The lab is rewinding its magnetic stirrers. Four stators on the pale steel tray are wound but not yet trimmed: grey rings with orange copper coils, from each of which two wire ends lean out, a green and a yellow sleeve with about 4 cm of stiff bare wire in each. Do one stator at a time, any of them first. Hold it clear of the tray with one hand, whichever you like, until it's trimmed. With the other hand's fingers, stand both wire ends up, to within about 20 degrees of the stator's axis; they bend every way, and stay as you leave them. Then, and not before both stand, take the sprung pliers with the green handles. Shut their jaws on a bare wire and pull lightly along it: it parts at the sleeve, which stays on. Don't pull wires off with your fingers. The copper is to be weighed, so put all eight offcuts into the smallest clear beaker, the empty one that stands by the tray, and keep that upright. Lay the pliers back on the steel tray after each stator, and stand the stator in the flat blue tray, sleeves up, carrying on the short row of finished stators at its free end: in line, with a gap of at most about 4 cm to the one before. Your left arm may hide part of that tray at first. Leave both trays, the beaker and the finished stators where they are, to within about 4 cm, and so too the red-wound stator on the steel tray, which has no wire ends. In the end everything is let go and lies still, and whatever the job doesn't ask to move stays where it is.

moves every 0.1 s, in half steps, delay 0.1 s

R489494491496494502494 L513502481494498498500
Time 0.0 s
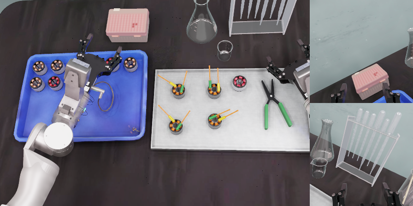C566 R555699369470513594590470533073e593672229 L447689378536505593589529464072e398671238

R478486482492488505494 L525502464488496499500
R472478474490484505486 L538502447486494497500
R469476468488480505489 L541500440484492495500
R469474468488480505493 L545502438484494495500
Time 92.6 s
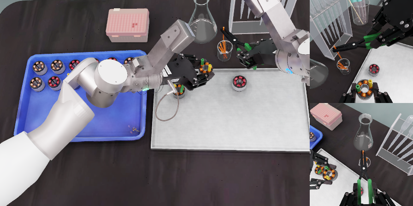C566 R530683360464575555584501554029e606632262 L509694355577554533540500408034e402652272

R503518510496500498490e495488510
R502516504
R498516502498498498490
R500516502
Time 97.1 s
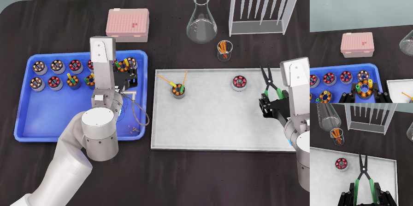C566 R546702340492565575599500511042e614641243 L456696363504555584600501495034e404672246

R503570484500506500500 L442510507500466498490
R501562490 L454534506500472500490e535518489
R499542492 L466556505500478500490e531516487
R500518498500500500516 L486576497498490498490
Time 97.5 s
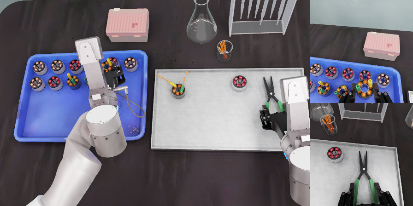C566 R547713337495565576600500507042e612646242 L445700364485554583598500517034e410675244

R500508498500500500516 L496576498
R498502500500498500509 L500562496
L498544496
L502520498498500500514
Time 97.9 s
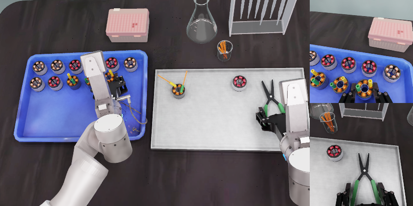C566 R547714337494565576600500507057e612646242 L443713364483554582598500520034e412676242

L502508500498500500507
L502500500500500500505
hold
hold
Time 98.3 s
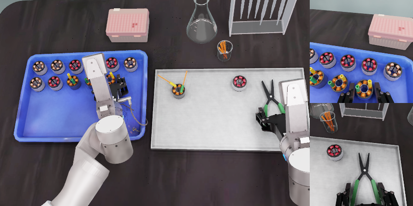C566 R547715337494565576600500507057e612646242 L444714364483555582598500520041e412677242

hold
R502476498 L502488500
R502452496 L502476500
R498424500504498502500 L502456500
R496412500504494502500 L500440502
R496434506508484501496 L508430495
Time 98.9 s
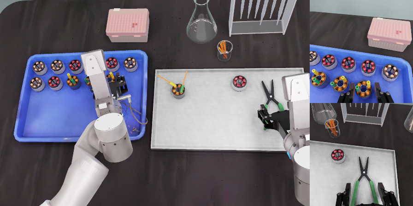C566 R547705336493565575600500509057e614642240 L444709363483555582598501520041e412677243

R495458512512478501500 L517428489
R501480508508484501500 L521442488
R497482508508480501493 L539466483502504498500
R493480513512472503494 L556484475502506500500e537516483
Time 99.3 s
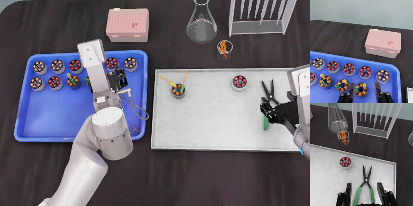C566 R545697337481560578597501523053e618636237 L447697361483555582598500520041e414677243

R503486512510480501500 L552496478500506500500e539516481
R505490510508484501494 L556506475498506496507
R497484508508478503494 L560504473500508498507
R501484512508478503500 L572506470500510500505
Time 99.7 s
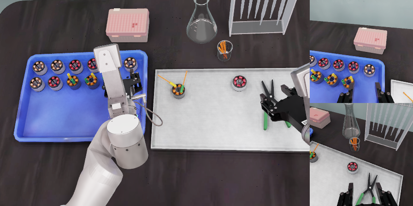C566 R543694339466554577592501540045e620633234 L458696356487554583599500516044e421679241

R501484514510478505493 L570506470500508500506e543512481
R499484512510478505494 L572508470500508500505e546512478
R499486512508478503500 L574514468498508498500
R497484514508476505494 L570510470498508498505
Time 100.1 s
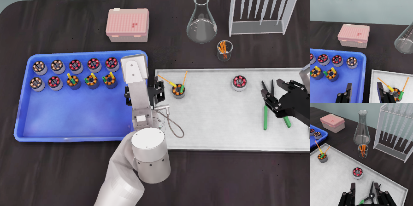C566 R542691341451547573583501556038e621630232 L472697351491554584599500510051e428681238

R499482514509478507495 L566508473498508500505
R499484514508482505500 L558506475500508500500
R497488510506488504500 L539506483
R495486510506484505494 L529506486e521502488
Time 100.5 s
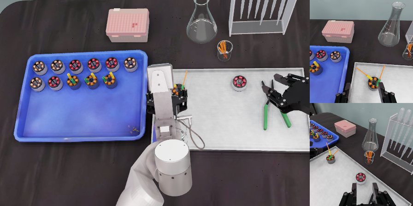C566 R541689342438542567574501568033e620630233 L484698346496554584600500505056e433682237

R493484511507478507494 L527504488500502500500e523502488
R497484514506482505500 L531506485498504500500
R497486512506488504500 L521506490
R495486510506484505494 L510504495
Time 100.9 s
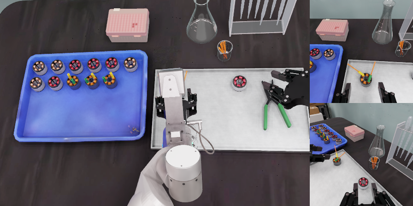C566 R540687344428537559564501577028e619632235 L489699344497554584600500504056e436682235

R493486511507482507494
R495484514507482507500
R493486511504484506500
R495486512504486506500
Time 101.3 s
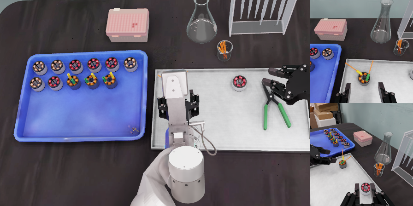C566 R539685345420531550553501585023e618634239 L490699343497555584600500503056e436682235

R493484511505484508500e484522521
R497488510502492506500e489518513
R498496506
hold
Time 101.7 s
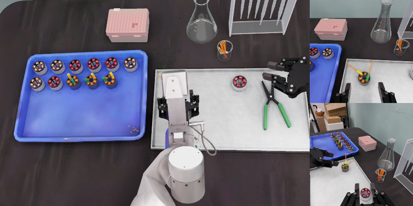C566 R539682346415528545546500589023e616637242 L490699343497555584600500503056e436682235

hold
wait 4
L501522510
L500544522
L497558532
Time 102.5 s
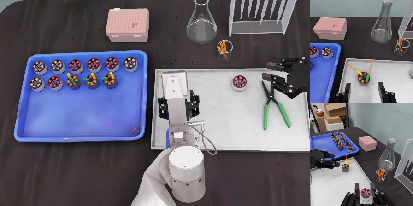C566 R538682346415527545546500589023e616637242 L490702344497555584600500504056e436682236

L495560539
L495550533
L495536533500502500493
L497528536500502500493e489492537
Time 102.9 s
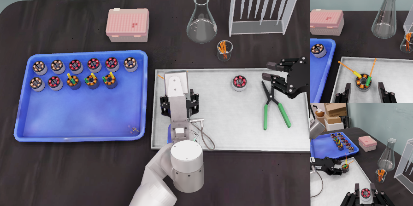C566 R538682346415527545546501589023e616637242 L490713350498555584600500503055e436681239

L494516525500500500460e490492529
L497500510502500502460
L500498502500500500462
L500498502500500500467
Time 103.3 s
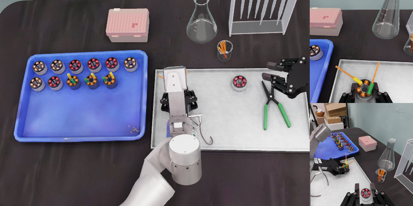C566 R538682346415527545546501589023e616637242 L489716354498555584600500503034e434681243

L500498502500500500467
L500498502500500500467
L500476502
L500452502
L504430504502506498490
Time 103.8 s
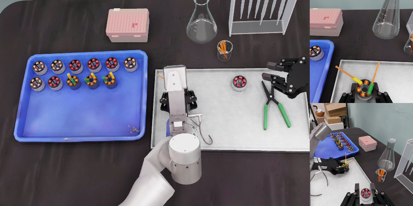C566 R538682346415527545546501589023e616637242 L489713354497555583600501503034e434680243

L506426504502510498490
L506446505502520500490
L512468505502530500490e439488521
L510484503502534500490e426482524
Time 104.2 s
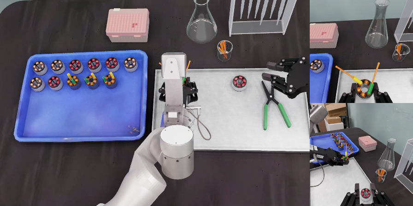C566 R538682346415527545546501589023e616637242 L491702354508555583600500491034e430679245

L512486503502538502490
L512488503502538502490
L510488505502538502490
L512490503502538502490
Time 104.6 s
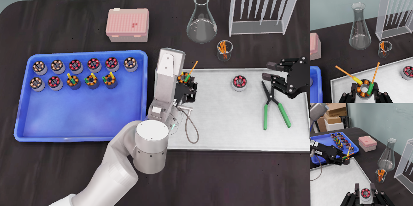C566 R538682346415527545546501589023e616637242 L495701354530555578594499465034e416675250

L510490503502538502490
L512490503502538500490
L509490507502538502490
L507492507502538502490
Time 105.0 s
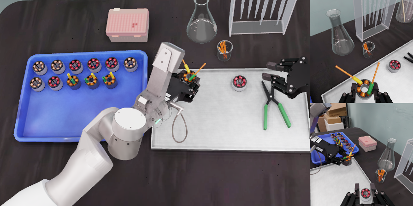C566 R538682346415527545546501589023e616637242 L499699354551554566580499439034e405667256

L507490507502538502490
L509492507500538502490
L509492507500536502490
L509492509502536502490
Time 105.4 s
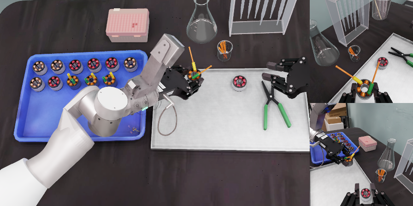C566 R538682346415527545546501589023e616637242 L502697354568554549559499419034e399658264

L509494507502538502490
L509494507502538502490
L509492507500536502490
R480504500502500502492 L513492507500536502490
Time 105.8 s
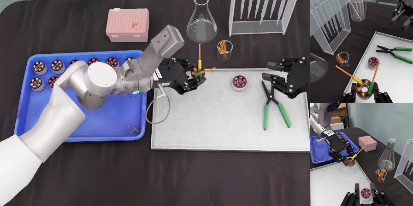C566 R538682346415527545546501589023e615637243 L505696354579554528534499406034e400651272

R462506497504498506492 L513492509502536500490
R445510492505498510487 L511494507502530500490
R449512494505498510491 L507496507500522502490
R455512492503498508500 L506496505500518502490
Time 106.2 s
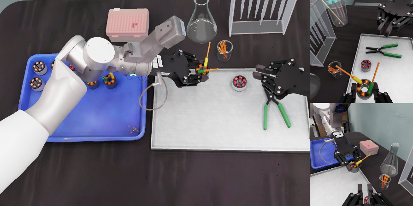C566 R531683346413521545546500589009e614640244 L508695354584554508510500401034e406646280

R466510497502500506500 L504496504500514500490
R476508496 L502498502500510500490
R480506496502498502494 L502500502500508500490
R482504497502498502495 L504500502500506500490
